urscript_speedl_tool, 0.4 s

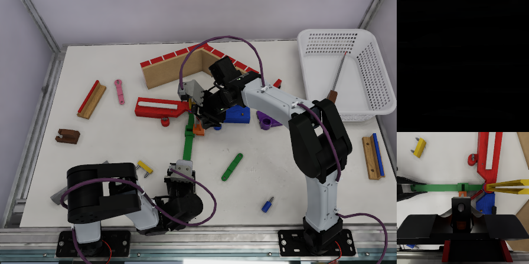R -11 853 524, -65 76 6, 9 1 100, 24. L -69 909 389, 10 18 98, -99 -2 10, 24. Camera 929, -3 87 50, 100 3 0

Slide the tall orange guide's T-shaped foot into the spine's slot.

speedl(in_tool([0.012, 0.002, 0.008, 0.00, 0.00, 0.00]), a=5) # right
rq_move(253) # right
speedl(in_tool([0.000, 0.000, 0.000, 0.00, 0.00, 0.00]), a=5) # left
rq_move(255) # left
